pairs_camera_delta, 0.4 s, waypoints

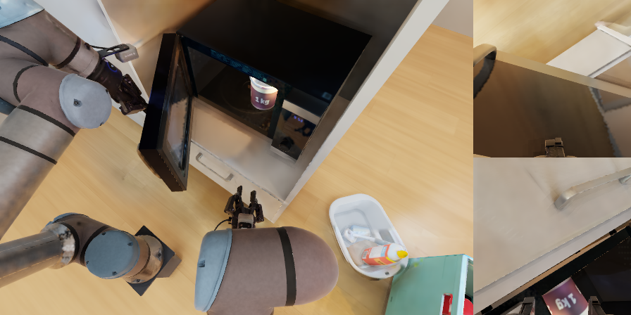R 34 117 756, 10 -82 56, -84 -37 -39, 50. L -249 -137 613, 39 33 86, -28 -85 45, 1. Camera 1094, 0 -47 -88

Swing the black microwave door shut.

R: position x=+41 y=-35 z=-40 rotation rx=-3.3 ry=+29.7 rz=-6.2 grip=+6 | L: position x=+133 y=-3 z=+1 rotation rx=+0.6 ry=-8.8 rz=-17.0 grip=-1
